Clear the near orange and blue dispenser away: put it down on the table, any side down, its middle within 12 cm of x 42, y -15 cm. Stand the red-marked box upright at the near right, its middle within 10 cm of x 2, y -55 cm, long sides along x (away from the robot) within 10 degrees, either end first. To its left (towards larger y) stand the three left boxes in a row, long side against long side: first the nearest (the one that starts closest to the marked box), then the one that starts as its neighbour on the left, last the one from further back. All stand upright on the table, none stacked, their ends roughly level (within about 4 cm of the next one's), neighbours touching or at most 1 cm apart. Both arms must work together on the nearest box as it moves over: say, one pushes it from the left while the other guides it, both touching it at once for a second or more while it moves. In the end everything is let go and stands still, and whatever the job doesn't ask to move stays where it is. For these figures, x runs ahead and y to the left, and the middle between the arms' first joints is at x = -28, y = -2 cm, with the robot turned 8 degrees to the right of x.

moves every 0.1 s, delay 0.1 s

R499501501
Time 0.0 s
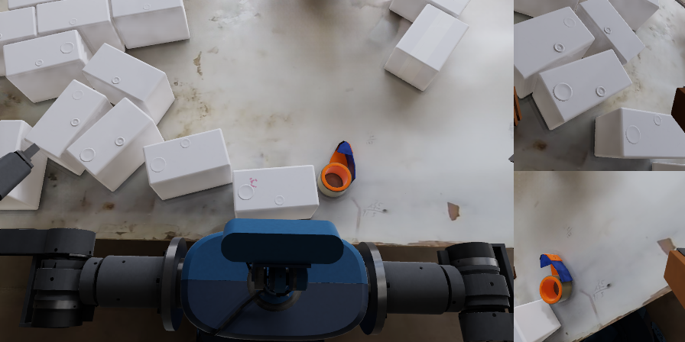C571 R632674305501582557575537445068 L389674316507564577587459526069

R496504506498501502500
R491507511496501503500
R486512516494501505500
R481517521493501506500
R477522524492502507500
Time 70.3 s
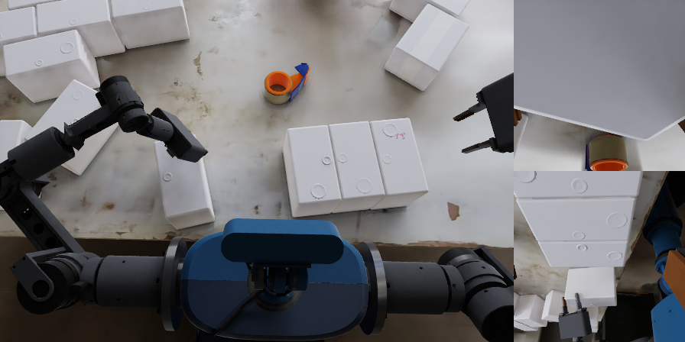C571 R612686329452588498505501400068 L463742350528593524436500577069

L502500491
L503494497
L503489502
L503487504
L503486504
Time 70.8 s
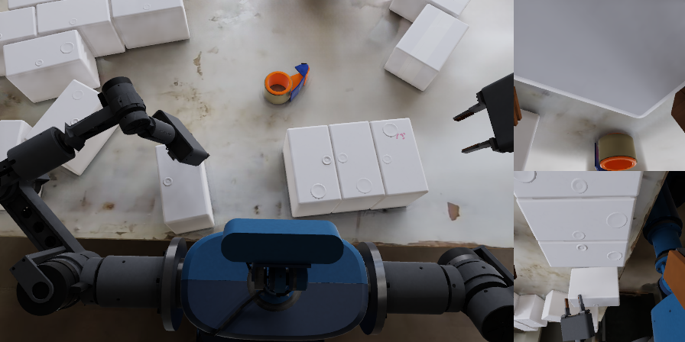C571 R612686329452588498505501400068 L465739348528593523438499578069

L503486503
L502487503
L501492502
L501498501
hold
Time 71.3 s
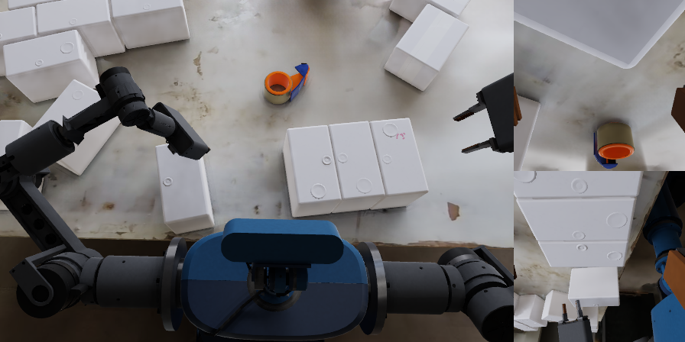C571 R612686329452588498505501400068 L466733349528593523438499578069

hold
hold
L495499496499502501500
L482499487498507504500
L468498475498512508500
L458496464497516510500
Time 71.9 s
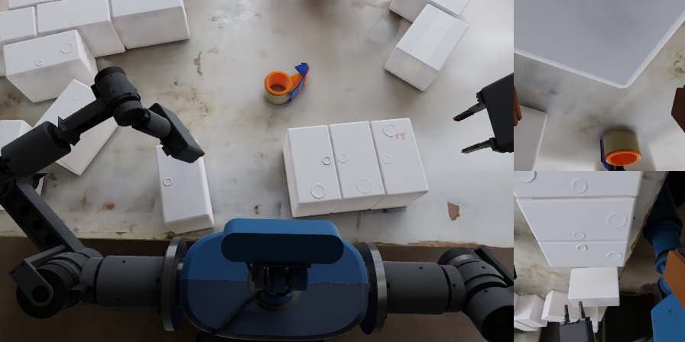C571 R612686329452588498505501400068 L460733345525595520444498583069

L454495456495518510500
L454495454494519509500
L459496456494518508500
L469497464495514506500
L481498478497509503500
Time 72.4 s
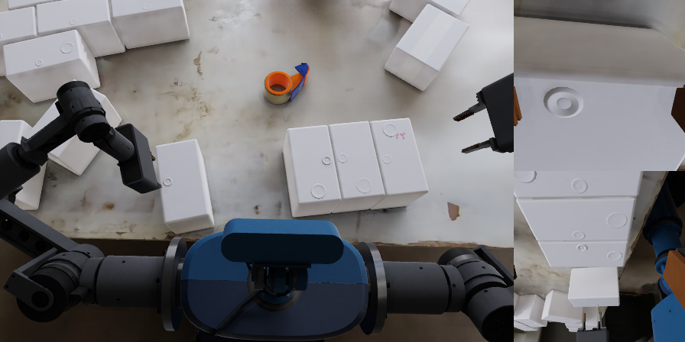C571 R612686329452588498505501400068 L437731324512599505476498597069

L493499492499503501500
hold
hold
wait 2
L500506500
L500512500
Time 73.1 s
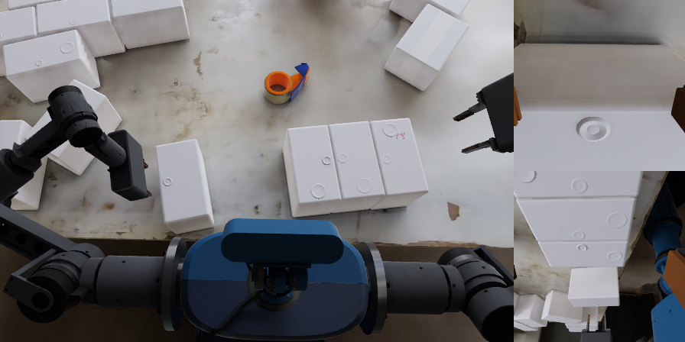C571 R612686329452588498505501400068 L434731320511599503481499598069

L500514500
L500514500
L500509500
L500509500
L500512500
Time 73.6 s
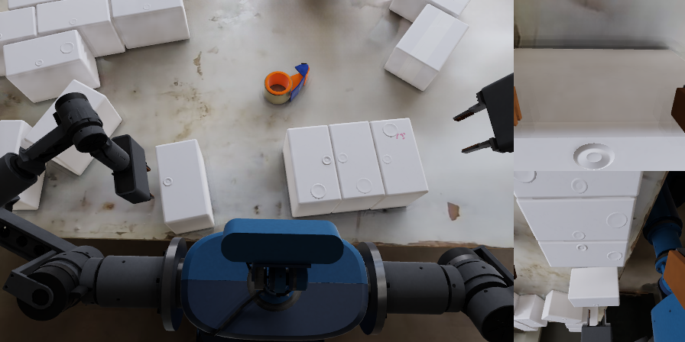C571 R612686329452588498505501400068 L434737320510599503481499598069

L500514500
L500514500
L500509499
L501506500
L502506501
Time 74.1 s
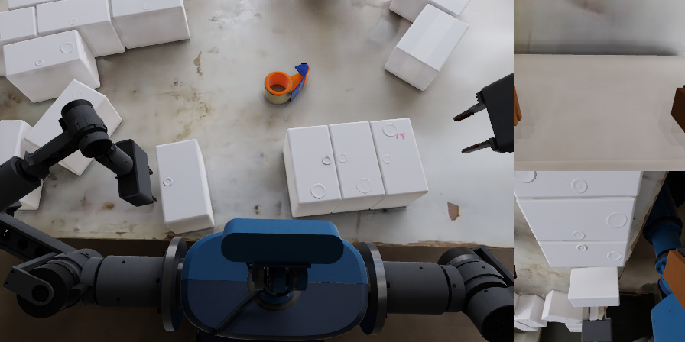C571 R612686329452588498505501400068 L434743320510599503481499598069

L507504502500501500500
L512501503500502499500
L514500504500503499500
L513500504500503499500
L514500504501503498500
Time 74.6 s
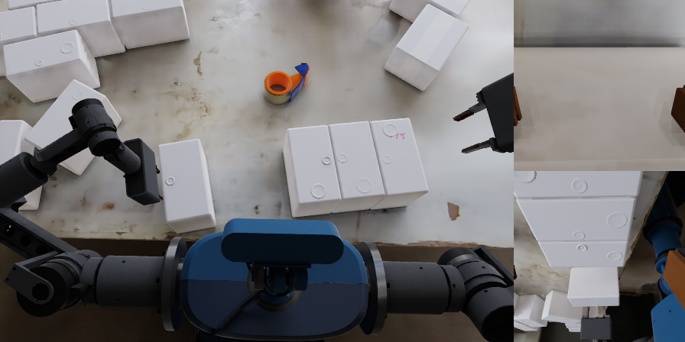C571 R612686329452588498505501400068 L439744321511599503484499599069

L511500503
L511500503
L513501503500500498500
L514501502
L514500502500500498500
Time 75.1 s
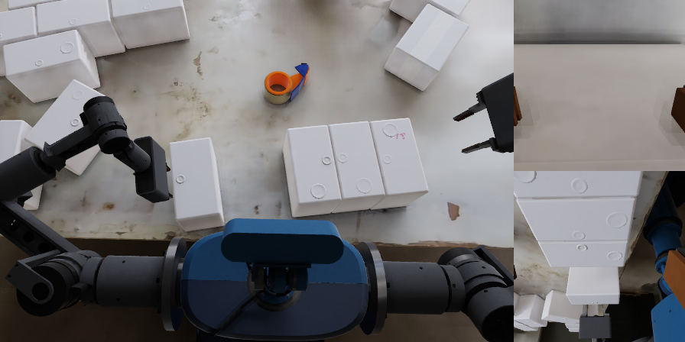C571 R612686329452588498505501400068 L445745323514599503486499599069

L515500503500500498500
L512500502500500498500
L512500502501501498500
L513500502501500498500
L514500502500500498500
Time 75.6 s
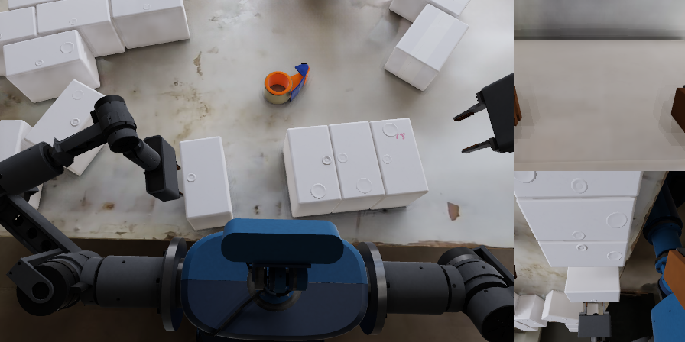C571 R612686329452588498505501400068 L452745323518598503486499599069

L514500503500500498500
L514501503501500498500
L511500502
L512500502500500498500
L514500502
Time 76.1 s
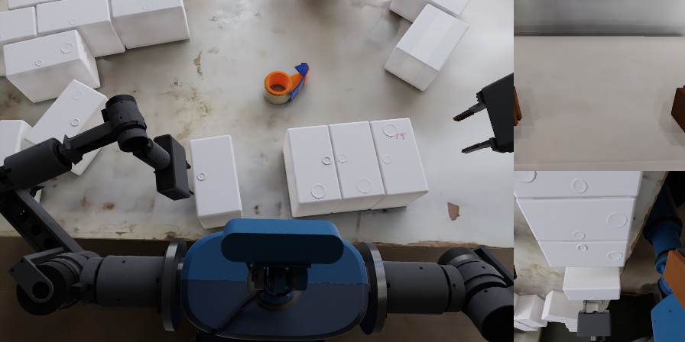C571 R612686329452588498505501400068 L459745324521598504486499599069

L514500502500500498500
L514500503501500497500
L514500503
L511501502500500498500
L512501502
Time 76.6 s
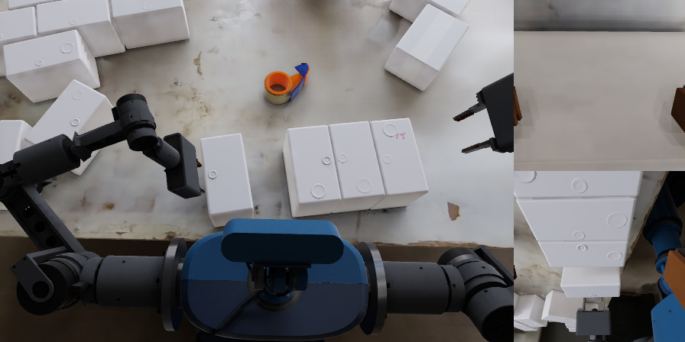C571 R612686329452588498505501400068 L466745325525597504485499599069

L514500502500500498500
L515500502
L514500503501500498500
L514500503501500497500
L511500502
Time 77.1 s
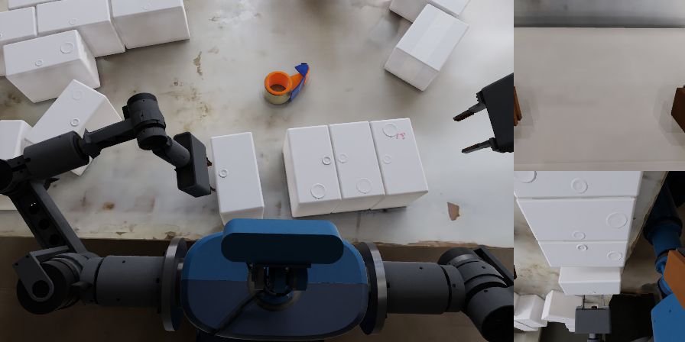C571 R612686329452588498505501400068 L473745326529596505486499599069

L511500502500500499500
L513500502500501498500
L515500502500501498500
L515500503501500498500
L514501503501500498500
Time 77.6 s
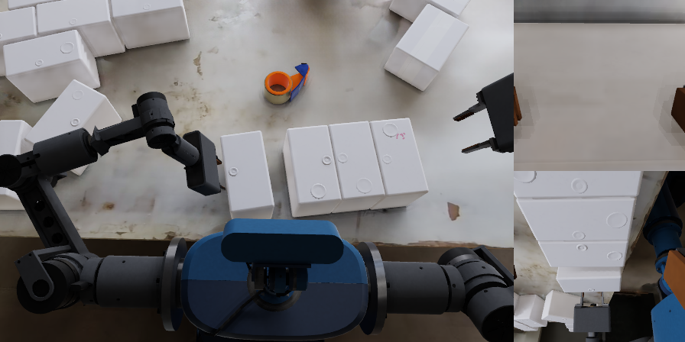C571 R612686329452588498505501400068 L480745327532595505486499599069

L511501502
L512500502500500498500
L514500502
L514500502500500498500
L514500502501500497500
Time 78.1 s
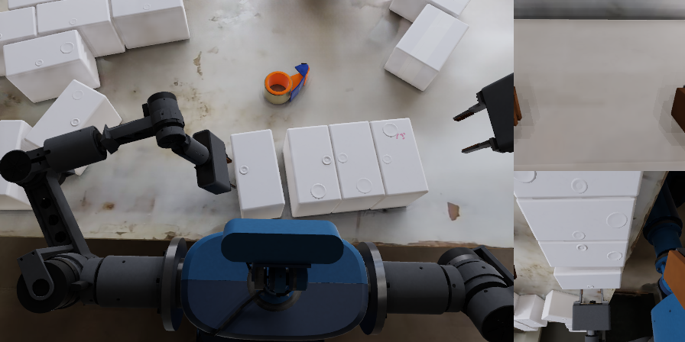C571 R612686329452588498505501400068 L487745328535593505486499599069

L514500503
L511500502500500498500
L512500502500501498500
L513500503500502498500
L514501503500502498500
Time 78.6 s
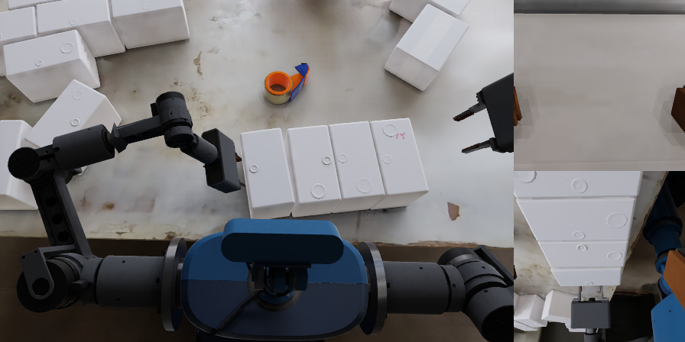C571 R612686329452588498505501400068 L494745329539592506487499599069

L514501503500502498500
L515500503501502498500
L512500502
L512500502500501498500
L513500502
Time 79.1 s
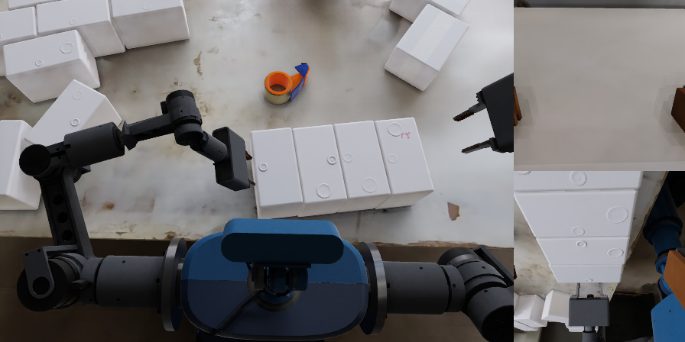C571 R612686329452588498505501400068 L500745331542591505490499599069

L515500502500500498500
L515500501500500497500
L515500501
L512500502501500498500
L512500502
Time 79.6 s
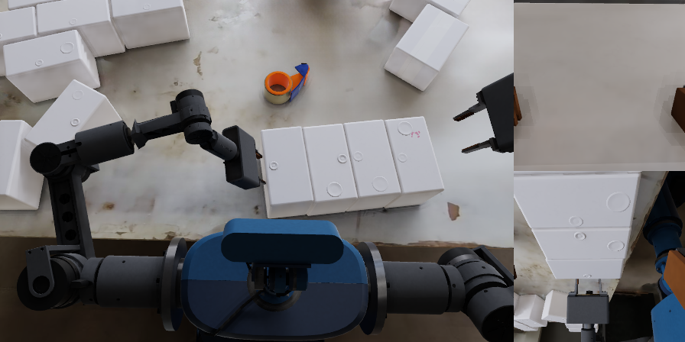C571 R612686329452588498505501400068 L507745331545589505490499600069

L513500502500500498500
L515500501500500497500
L515500501
L515500502500500498500
L512500501
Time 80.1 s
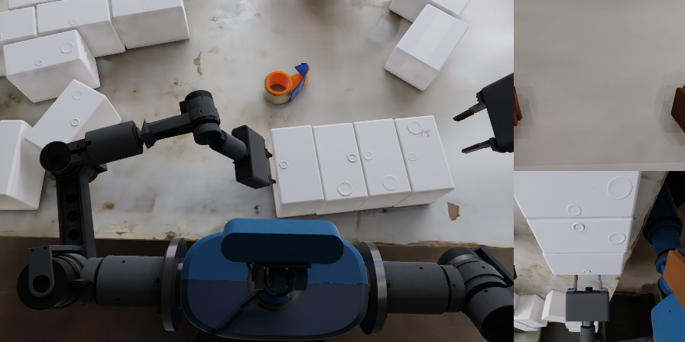C571 R612686329452588498505501400068 L514745332548587505490499600069

L503495500
L495490499
L493488499
L492488500
L492488500
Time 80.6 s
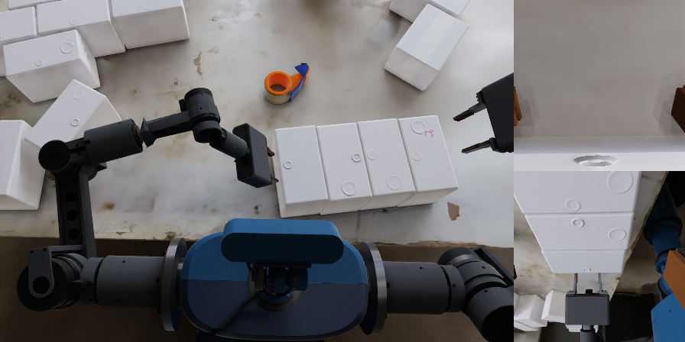C571 R612686329452588498505501400068 L515742332549587505490500599069

L492489499
L492489499
L492488499
L492488499
L492488499
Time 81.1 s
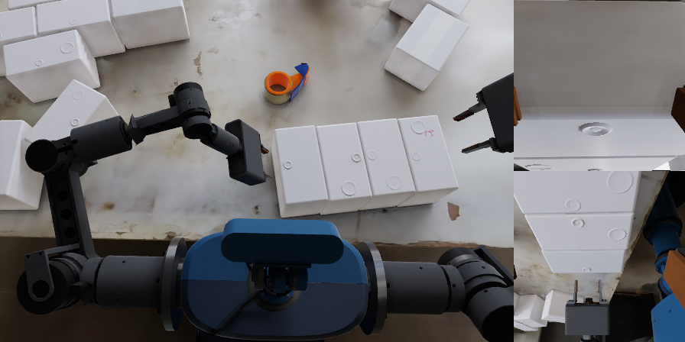C571 R612686329452588498505501400068 L510735331549587505490500599069

L492488500
L492489500
L496494500
hold
hold
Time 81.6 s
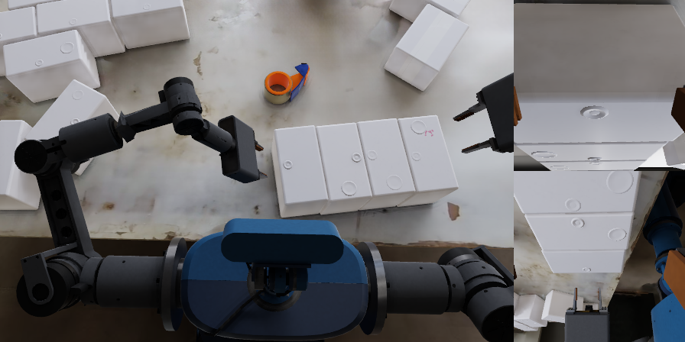C571 R612686329452588498505501400068 L507731331549587505490500599069

hold
hold
hold
hold
hold
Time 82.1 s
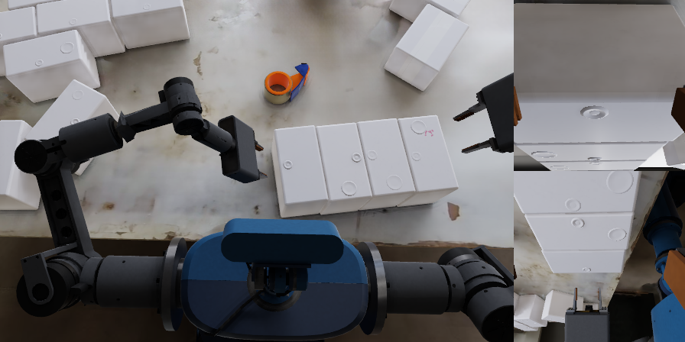C571 R612686329452588498505501400068 L507731331549587505490500599069

hold
hold
hold
hold
hold
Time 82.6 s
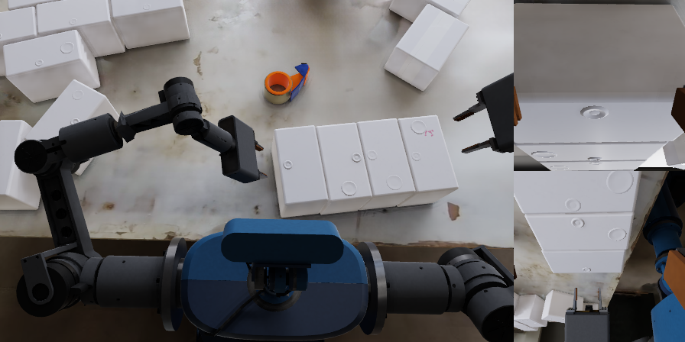C571 R612686329452588498505501400068 L507731331549587505490500599069

hold
hold
hold
hold
hold
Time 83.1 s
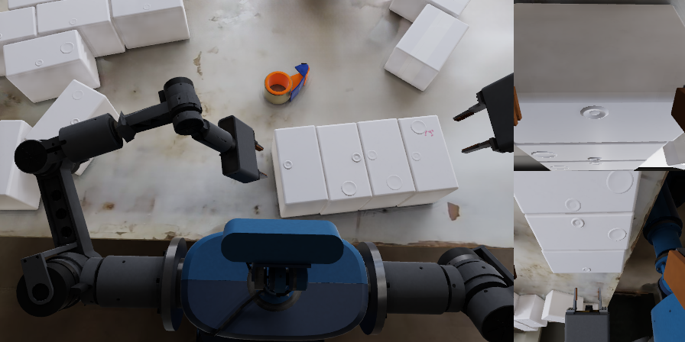C571 R612686329452588498505501400068 L507731331549587505490500599069

done
